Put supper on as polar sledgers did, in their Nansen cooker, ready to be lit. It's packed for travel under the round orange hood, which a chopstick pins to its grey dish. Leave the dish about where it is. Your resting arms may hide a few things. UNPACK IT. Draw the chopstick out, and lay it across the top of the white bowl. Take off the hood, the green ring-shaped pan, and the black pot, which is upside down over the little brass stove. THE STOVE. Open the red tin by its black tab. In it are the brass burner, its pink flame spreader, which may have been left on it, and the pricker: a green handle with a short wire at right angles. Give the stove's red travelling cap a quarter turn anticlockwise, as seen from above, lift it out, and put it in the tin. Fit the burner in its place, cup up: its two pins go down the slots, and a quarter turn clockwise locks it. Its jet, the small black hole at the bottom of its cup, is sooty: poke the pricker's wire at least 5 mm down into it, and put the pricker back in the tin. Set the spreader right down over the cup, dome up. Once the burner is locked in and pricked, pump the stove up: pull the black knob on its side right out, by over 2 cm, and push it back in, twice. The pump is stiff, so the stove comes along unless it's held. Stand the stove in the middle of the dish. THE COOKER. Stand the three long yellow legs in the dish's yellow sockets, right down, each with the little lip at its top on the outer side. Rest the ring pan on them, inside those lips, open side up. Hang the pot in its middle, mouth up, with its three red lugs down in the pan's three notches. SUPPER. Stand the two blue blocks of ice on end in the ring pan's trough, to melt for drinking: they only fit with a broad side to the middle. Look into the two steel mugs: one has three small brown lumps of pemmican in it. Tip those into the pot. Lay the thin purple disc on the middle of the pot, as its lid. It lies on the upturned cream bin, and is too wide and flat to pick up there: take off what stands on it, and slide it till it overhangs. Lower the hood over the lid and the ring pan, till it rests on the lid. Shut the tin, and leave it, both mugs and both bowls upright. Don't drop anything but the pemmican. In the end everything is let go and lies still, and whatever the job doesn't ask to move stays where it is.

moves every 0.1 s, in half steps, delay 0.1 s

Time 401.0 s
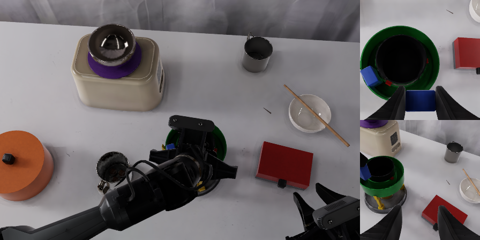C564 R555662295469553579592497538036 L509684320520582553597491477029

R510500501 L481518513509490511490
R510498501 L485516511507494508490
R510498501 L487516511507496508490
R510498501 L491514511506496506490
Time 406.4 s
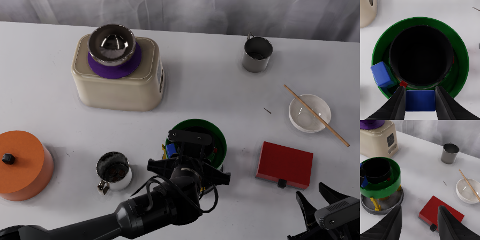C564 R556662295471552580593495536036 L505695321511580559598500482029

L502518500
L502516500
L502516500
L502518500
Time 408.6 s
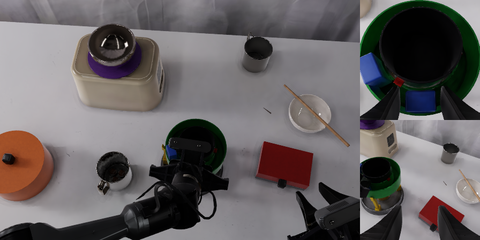C564 R556662295471552580593495536036 L505704321511580559598500482040

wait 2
L493470488498502496500
L486440475496504494500
L470444478489508483507
L457460487482512473507
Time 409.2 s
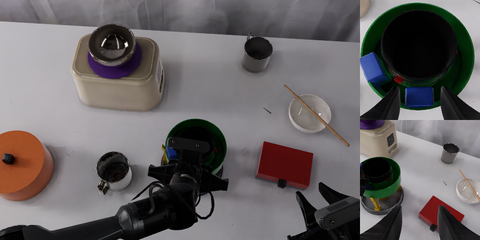C564 R556662295471552580593495536036 L504699319516581557598495479043

L448486498484512465510
L446498504487512459507
L446502506497508456510
L444502508505504454507
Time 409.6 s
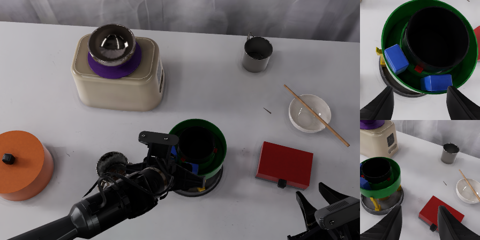C564 R556662295471552580593495536036 L494699319535581548594474476056

L443504510515496455511
L439506512523490456508
L433508515532484466512
L429508519538480475508
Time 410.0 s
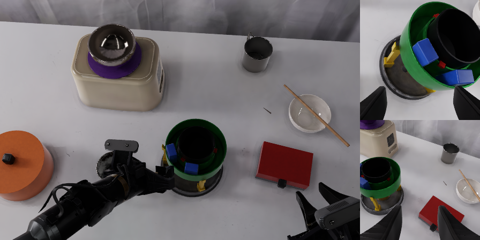C564 R556662295471552580593495536036 L483703319550567555586456476071

L425512521539476487512
L425514521542474497508
L427516519539472513510
L423518521536470524507
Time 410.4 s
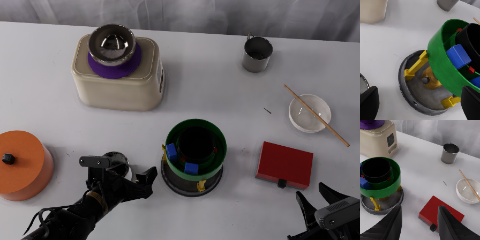C564 R556662295471552580593495536036 L472707321545552573587457477085

L429522519528474532509
L437526514520478535506
L457520509514486527500
L464518506510488527500
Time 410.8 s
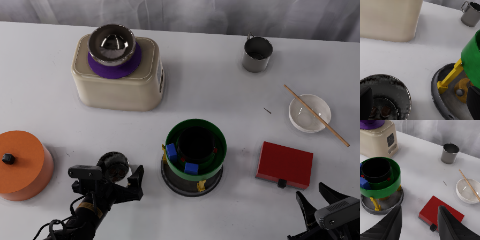C564 R556662295471552580593495536036 L463711323527547584595476483093

L468518506508488528500
L468520506506490528500
L474514504503490520500
L480514503503494516506
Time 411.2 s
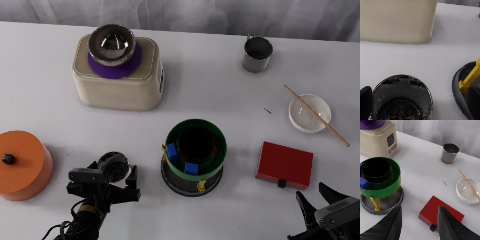C564 R556662295471552580593495536036 L459713323518547586598488486093

L484516501501494514506
L484516501501494514500
L484516501501496512500
L484518501501496512500
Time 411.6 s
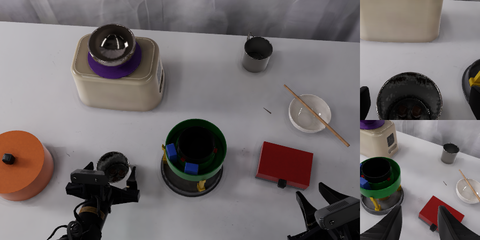C564 R556662295471552580593495536036 L458716324513548587599495488099

L486514501501496510500
L492508503502496506500
L494502502
L494502500
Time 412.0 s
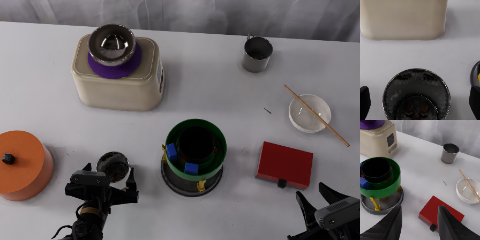C564 R556662295471552580593495536036 L457717324511548587599499489099

L494502500
L494502500
L494502500
L494502500
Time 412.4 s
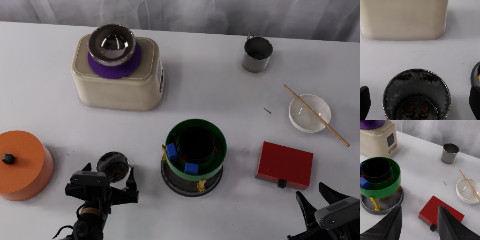C564 R556662295471552580593495536036 L457717324510547587599499489099

L494502500
L494502500
L494502500
L494500500
L496500500
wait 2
L497522508
L497544516
L499550518
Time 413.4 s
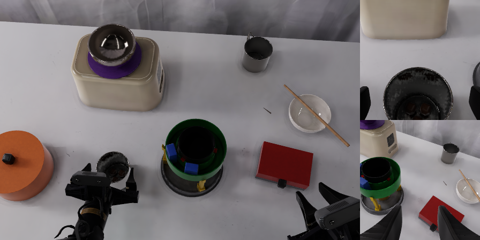C564 R556662295471552580593495536036 L456721325509548587599500490099

L501544518
L501538518
L501536518
L501524512
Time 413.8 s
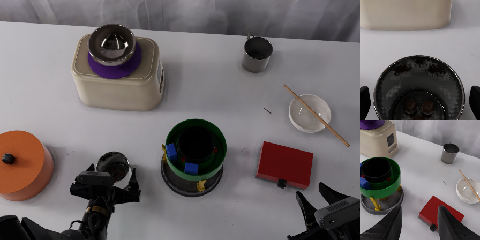C564 R556662295471552580593495536036 L456729327509548587599500489099

L501508508
L500500506
L498498504
L498498504502500500492
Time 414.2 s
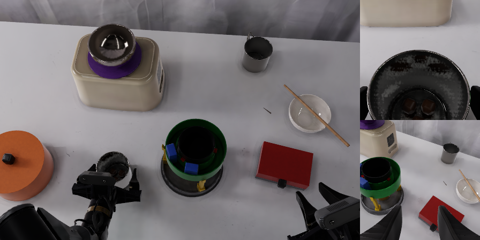C564 R556662295471552580593495536036 L457730328510548587599500489099

L498498504500500500492
L498498504500500500485
L498498502500498500485
L498498502500500500485
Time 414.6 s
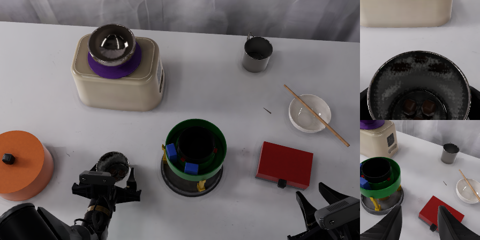C564 R556662295471552580593495536036 L457730328510548587599500489082

L498498502500500500485
L498498502500500500492
L498498502500500500492
L498478502500500500492
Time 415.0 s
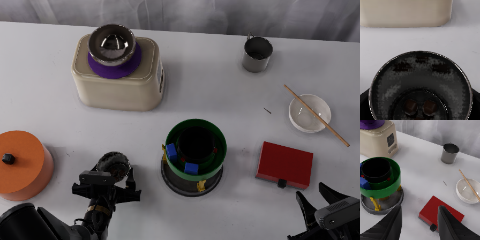C564 R556662295471552580593495536036 L457730328510548587599500489082

L498456502
L500442502
L498436504
L498454506
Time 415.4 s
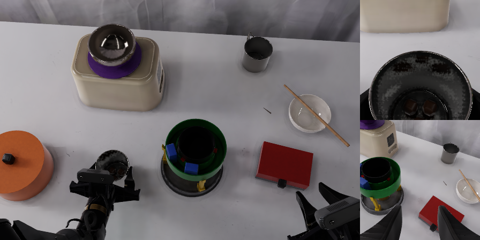C564 R556662295471552580593495536036 L457723327511548587599500488082

L500474506
L500486506
L502488506
L503486508
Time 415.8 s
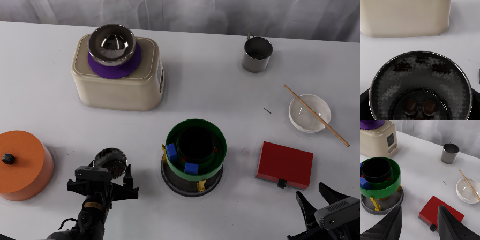C564 R556662295471552580593495536036 L456722327510549586599501488082

L503486508
L503486508
L503486508
L503486508
L502488506
L502494502
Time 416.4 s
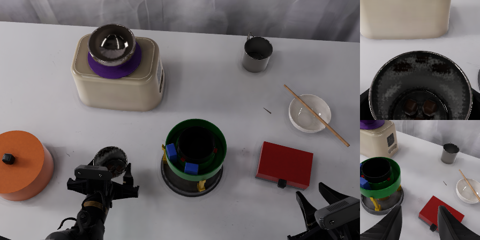C564 R556662295471552580593495536036 L456720328510548587599500488082

hold
hold
hold
hold
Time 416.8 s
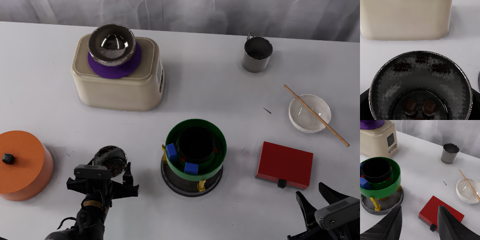C564 R556662295471552580593495536036 L456720328510548587599500489082

hold
L516462505511500487490
L532424506520500473490
L547396509525502462490
L551384511527500458490
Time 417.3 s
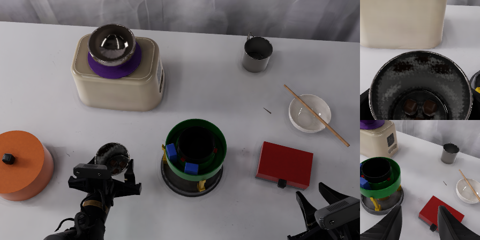C564 R556662295471552580593495536036 L460711329515540590599490488082

L555382510525500456490
L561382510523498454490
L567384511519498453490
L575386513515498453490
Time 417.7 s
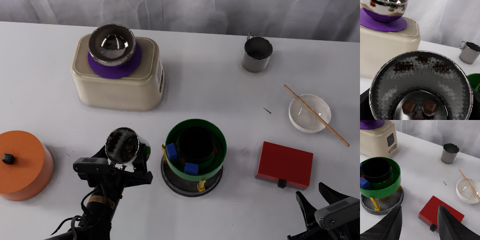C564 R556662295471552580593495536036 L471693331523524594593467485082

L585392514511496451490
L593398516507496449490
L603416517501494452490
L610430519497492452490
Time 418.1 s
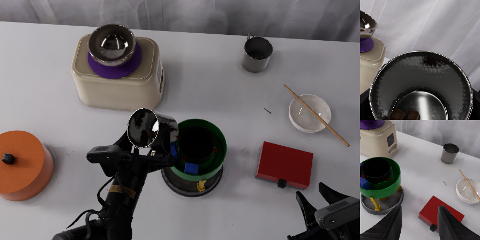C564 R556662295471552580593495536036 L487674334526512596581443485082

L603452517495492458490
L593470514494490464490
L585480512492492468490
L581500512490490473490
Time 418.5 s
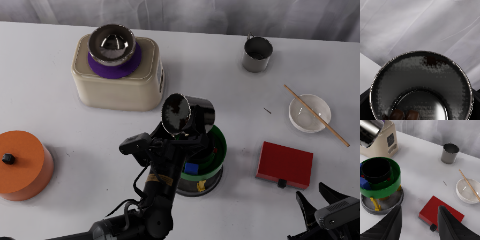C564 R556662295471552580593495536036 L503667337524510597566426491082

L583514514488490477490
L585526514489490479490
L559522508491494487490
L552534504491494489490
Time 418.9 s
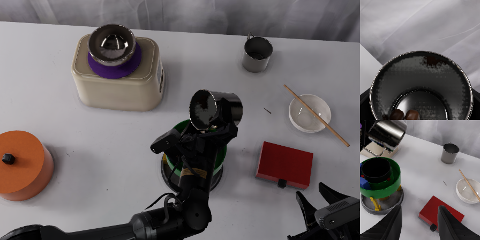C564 R556662295471552580593495536036 L516670339520514597557418500082

L553548506491492491490
L563560508489490489490
L544546505493494492490
L524534498493494480490
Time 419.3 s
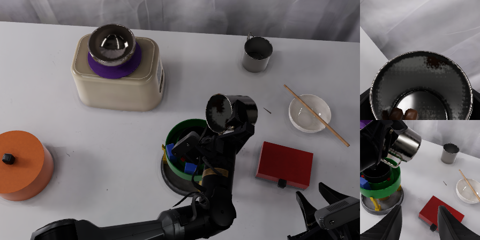C564 R556662295471552580593495536036 L524678341516518597552415508082

L508524497494492468490
L500516496493490456490
L494514494493490452490
L489514493493492452490
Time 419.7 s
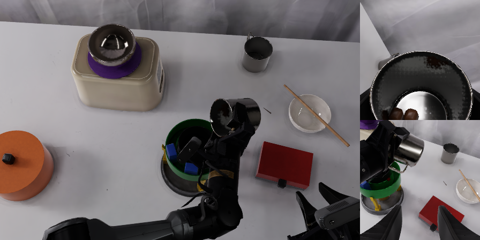C564 R556662295471552580593495536036 L524681341514520597533407514082

L485514493493492454490
L483508493495492452490
L481502493495492452490
L481502493495492452490
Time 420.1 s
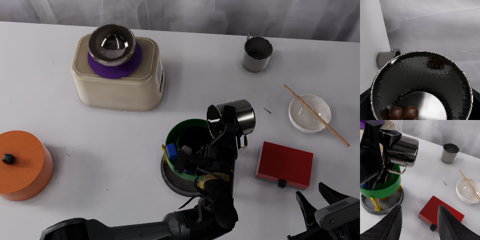C564 R556662295471552580593495536036 L521685340513522597507402521082

L482502495495492452490
L482500497497492452490
L482500497497492452490
L482498497497492452490
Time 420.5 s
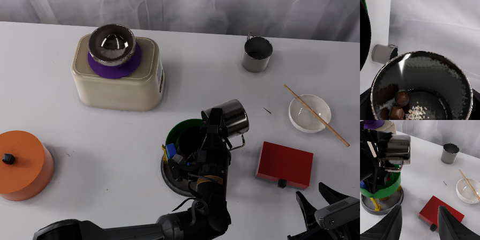C564 R556662295471552580593495536036 L518686339513523597479405525082

L482498497495494452490
L482496497495494452490
L484498497495492452490
L486498495495494452490
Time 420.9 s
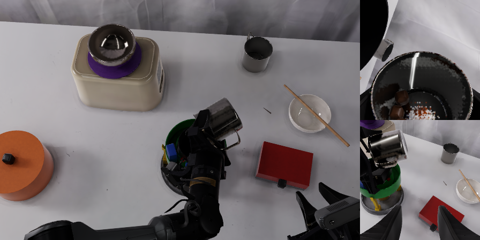C564 R556662295471552580593495536036 L514686338513523597453416526082

L486500495495494454490
L488500495495494454490
L490498497495494452490
L492500497495494452490
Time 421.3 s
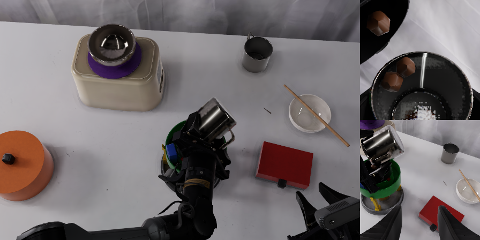C564 R556662295471552580593495536036 L511686337513523596431433525082

L490500497493494452490
L492500495493494452490
L494500494493494452490
L496502494493494452490
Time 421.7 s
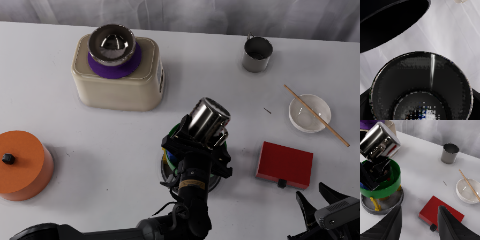C564 R556662295471552580593495536036 L509686336513524596414455523082

L496504494493494452490
L500502496496498468490
L502502498499502484490
L504500498
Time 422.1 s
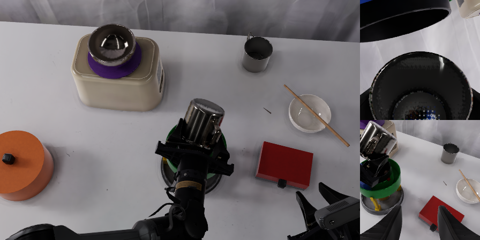C564 R556662295471552580593495536036 L508687336514525596406474520082

L504500498
L504500500
L504500500
L504500500
L504500500
L504500500
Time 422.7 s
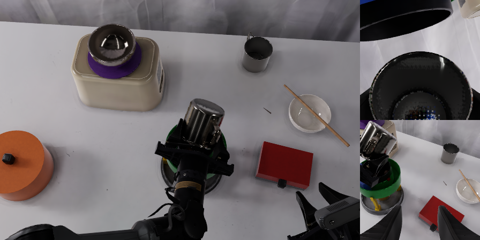C564 R556662295471552580593495536036 L508687336514524596406474521082

hold
hold
hold
hold
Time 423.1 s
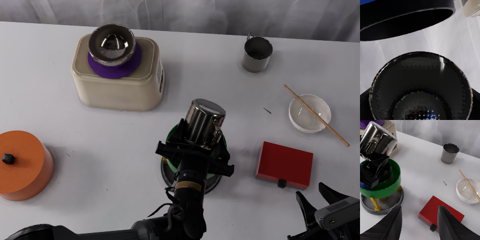C564 R556662295471552580593495536036 L509687336516524596406474522082

hold
L492472499503502508490
L484442497507504516490
L474438496512508529490
L468450496515510537490
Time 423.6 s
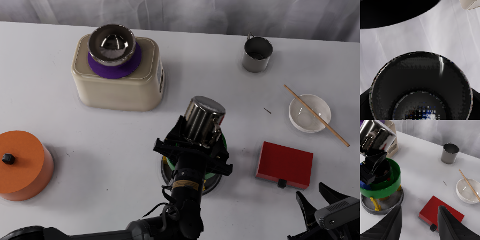C564 R556662295471552580593495536036 L507680335517521596408467523082

L466468494513512543490
L466478494513514547490
L468484494515514549490
L470486494515512549490
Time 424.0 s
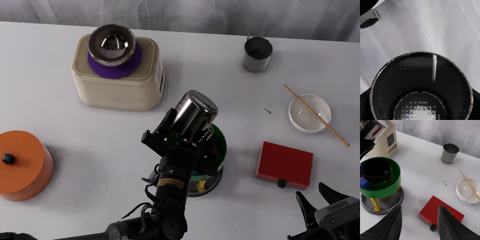C564 R556662295471552580593495536036 L500674334519518596420445526082

L470492496515510549490
L470496496515510549490
L470500496513510549490
L472502494513510549490
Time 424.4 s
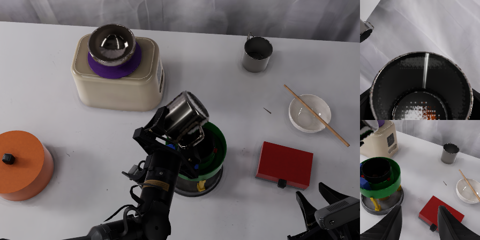C564 R556662295471552580593495536036 L495673334521515597439425525082

L472506496513510549490
L472510496513508549490
L472512496511508549490
L472514496512508551490
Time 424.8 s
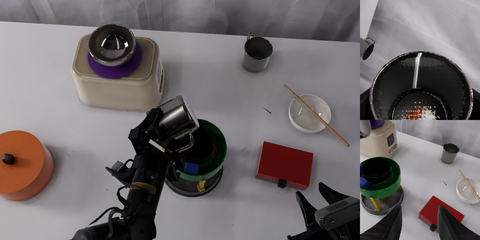C564 R556662295471552580593495536036 L489674333522514597462410522082

L472516496512508551490
L472518496512508551490
L474520496511508549490
L474520496511508549490
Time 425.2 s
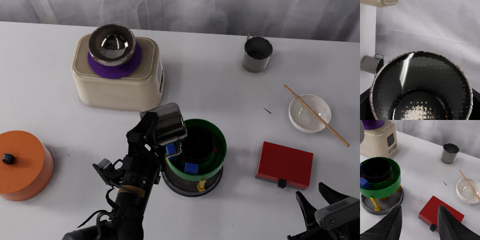C564 R556662295471552580593495536036 L484677332523514596488402517082

L474522496512508551490
L472522496510506551490
L472524496510506551490
L470524496509506549490
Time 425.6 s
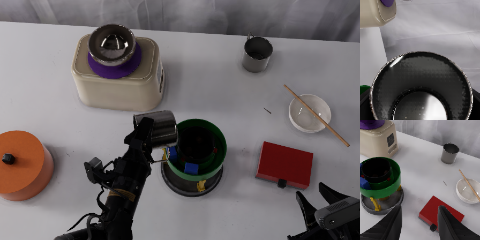C564 R556662295471552580593495536036 L479681331523516596516402512082

L472526498509508549490
L472528498508508552490
L474530498508506552490
L472532496508506552490
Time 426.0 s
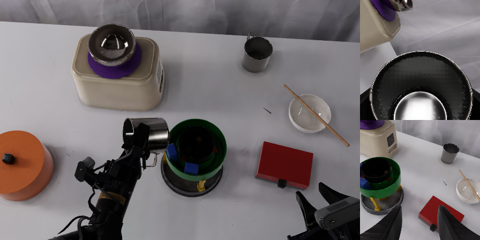C564 R556662295471552580593495536036 L475685331523518596542409507082

L472534498505506550490
L472536498505506550490
L474538498503508550490
L474540498503508550490
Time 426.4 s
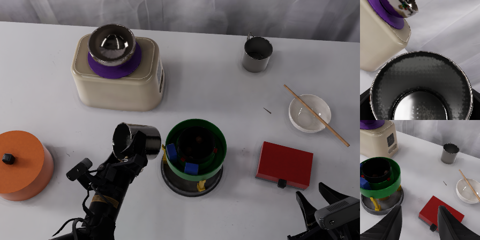C564 R556662295471552580593495536036 L470691330522522595565424502082

L474544498502508552490
L474546498500508552490
L474550498498508552490
L474554498498508552490
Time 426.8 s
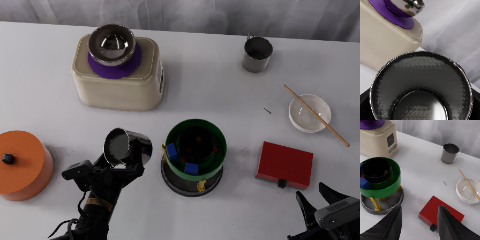C564 R556662295471552580593495536036 L465698329520527594583444498082

L474560498496508552490
L474560498493508551490
L474562500491508551490
L474564500491508551490
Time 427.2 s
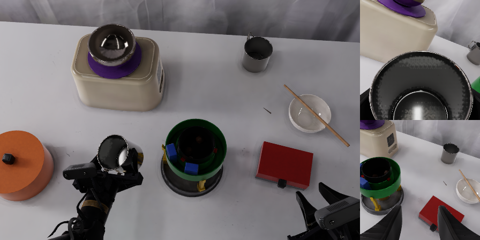C564 R556662295471552580593495536036 L461706329517535592594467495082

L474568498489510551490
L476566498489510549490
L482548499492506535490
L488542499496504522490
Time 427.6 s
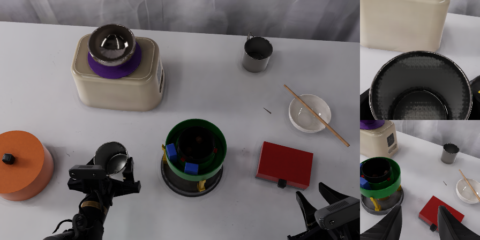C564 R556662295471552580593495536036 L458716328513543589599491490082

L492538501497500512490
L492534503499498508490
L492526505
L492520505
